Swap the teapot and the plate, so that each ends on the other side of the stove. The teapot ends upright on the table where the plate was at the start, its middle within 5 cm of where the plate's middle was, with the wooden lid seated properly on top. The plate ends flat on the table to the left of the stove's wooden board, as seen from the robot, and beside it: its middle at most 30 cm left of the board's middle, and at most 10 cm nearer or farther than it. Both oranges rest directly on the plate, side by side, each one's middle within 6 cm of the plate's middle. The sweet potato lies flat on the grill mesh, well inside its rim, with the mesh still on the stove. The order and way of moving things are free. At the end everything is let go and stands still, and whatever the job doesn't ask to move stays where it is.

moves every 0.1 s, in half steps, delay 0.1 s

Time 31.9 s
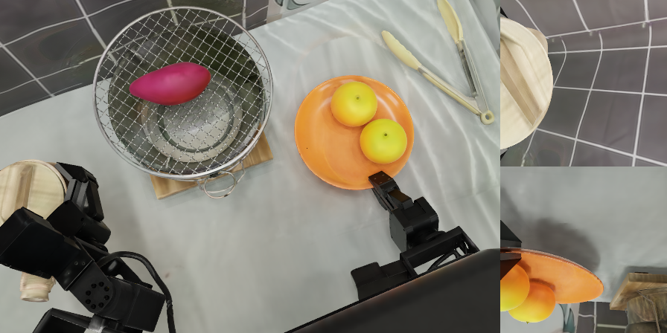C580 R554701279463554576476416549005e638624224 L428655269430539560565501576102e455640152

R522500446501460498495
R514502446499462498495
R505502443499460498495
R489502445500460500495
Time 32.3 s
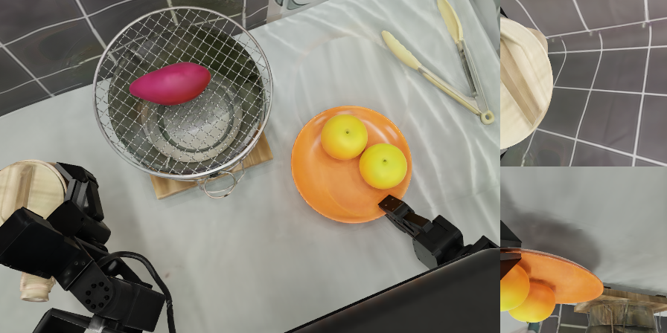C580 R557700268444554562464416540005e646612233 L428655269430539560565501576102e455640152

R483502445500460500495
R471502452500464500495
R464502454499466498495
R456500460500468500495
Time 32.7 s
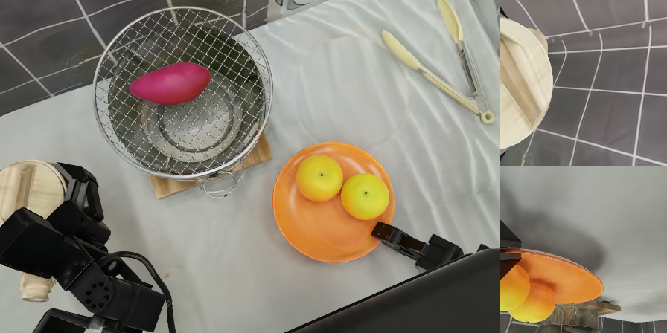C580 R552701257429554545454416529005e647608239 L428655269430539560565501576102e455640152

R453500463500470500495
R452500465500472500495
R450498466500472500495
R449500468500472500495
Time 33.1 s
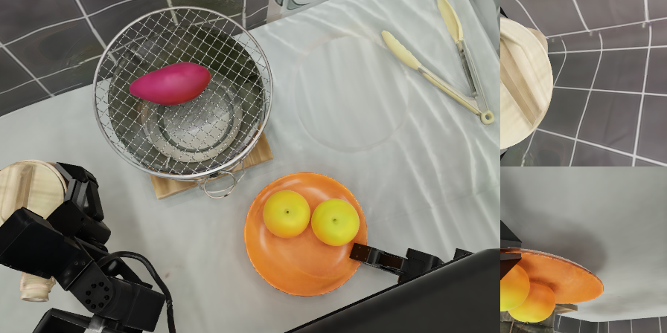C580 R543701249421555528448416518005e646610240 L428655269430539560565501576102e455640152

R447498467501474502495
R446498471501476502495
R445500473500478500495
R442498478500482500495
